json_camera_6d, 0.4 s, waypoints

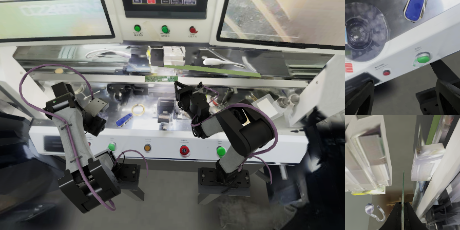R 19 -134 846, -44 -76 47, 0 53 85, 2. L -307 38 782, 2 24 97, 88 45 -13, 63. Camera 857, -1 -49 -87
{"right": {"position": [0.019, -0.134, 0.846], "rotation": [0.896, -0.378, 0.231, 0.002, 0.526, 0.850], "gripper": 0.002}, "left": {"position": [-0.307, 0.038, 0.782], "rotation": [0.470, -0.860, 0.200, 0.883, 0.451, -0.131], "gripper": 0.063}}

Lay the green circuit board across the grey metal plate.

{"right": {"position": [-0.018, -0.115, 0.824], "rotation": [0.748, -0.609, 0.263, 0.063, 0.459, 0.886], "gripper": 0.000}, "left": {"position": [-0.256, -0.018, 0.741], "rotation": [0.657, -0.732, 0.181, 0.753, 0.628, -0.194], "gripper": 0.064}}
